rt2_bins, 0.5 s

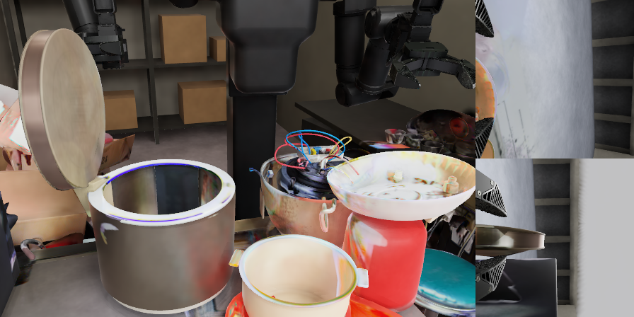R 286 -425 442, 99 -9 11, -9 -100 -4, 53. L 483 227 377, 94 -14 -30, -14 -99 0, 95. Camera 1135 -258 546, -91 14 -38, 15 99 0

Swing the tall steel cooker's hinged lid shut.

0 144 124 130 128 128 128 109 128 128 128 128 128 128 106
